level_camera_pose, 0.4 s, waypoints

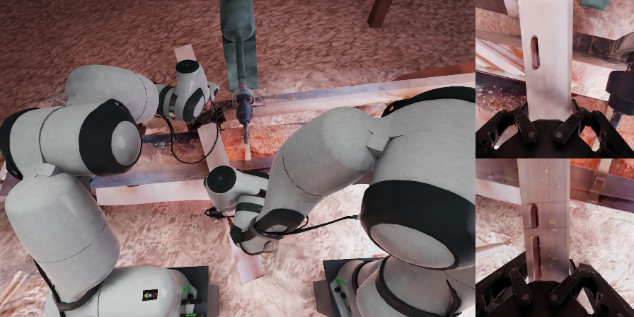R -90 886 232, -2 100 4, 96 1 28, 89. L -194 879 578, -1 100 2, 96 0 28, 90. Camera 910, -8 89 45, 100 9 0
R478722308498600504596501528089 L452720395499600502596500528090

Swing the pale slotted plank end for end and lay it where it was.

R480724304500600501596499529090 L451722393500600501596500529090
